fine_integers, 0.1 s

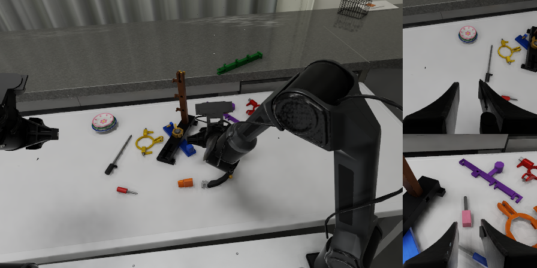R 380 -96 45, 81 -3 -59, -3 -100 0, 23. L 239 263 226, 70 -5 -71, -12 -99 -5, 24. Camera -172 -31 582, 72 -4 -70, -9 -99 -4
37966,-9632,4469,27802,-404,14215,2297,23906,26252,22601,28984,-2103,11867,2441

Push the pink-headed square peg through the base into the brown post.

39021,-9573,3689,27816,-468,14225,2268,23906,26252,22601,28984,-2103,11867,2523
